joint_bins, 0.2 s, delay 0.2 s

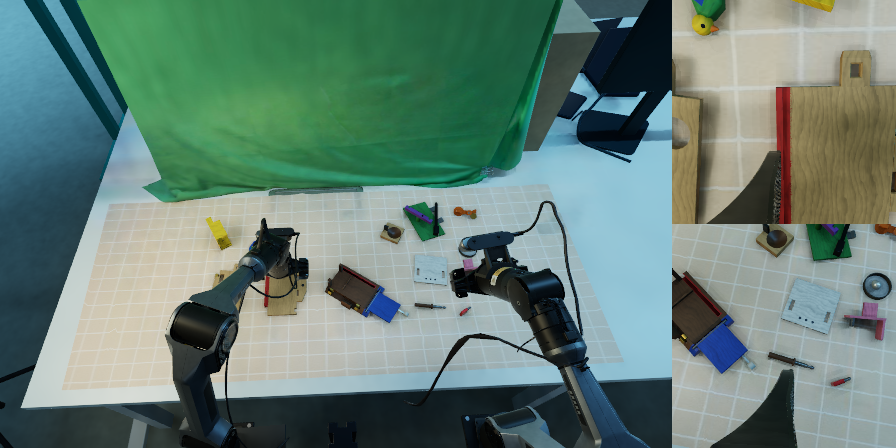R joints 12 62 -62 0 60 1, 270 -240 265, 56 11 -82, 20 -98 1, 77. L joints -23 108 -75 9 49 -26, 387 183 59, 21 5 -98, 2 -100 -5, 90. Camera -112 33 1027, 56 0 -83, -2 -100 -2

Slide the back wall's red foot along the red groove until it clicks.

128 128 128 128 128 128 196 128 131 128 129 125 129 234
